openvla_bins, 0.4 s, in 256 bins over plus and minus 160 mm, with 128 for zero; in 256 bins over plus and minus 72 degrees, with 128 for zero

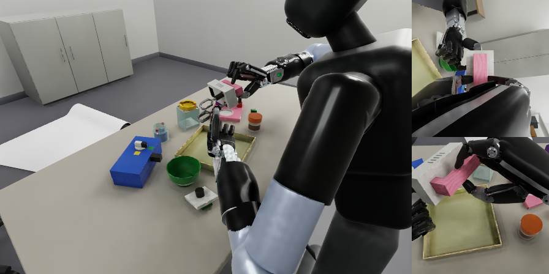R 82 -145 715, -56 60 -58, -29 -79 -54, 21, tips 1 28 142, -8 68 131, -10 40 76, -28 43 76, -45 48 72. L 26 -75 675, -6 -97 25, -8 26 96, 13, tips -21 28 137, -11 59 124, 0 49 79, 16 48 69, 34 54 70. Camera 496, 0 -83 -56

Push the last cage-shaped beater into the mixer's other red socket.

128 128 128 128 128 128 0 128 128 128 128 128 128 128 128 128 128 128 128 128 128 128 132 126 129 128 128 128 0 128 128 128 128 128 128 128 128 128 128 128 128 128 128 128
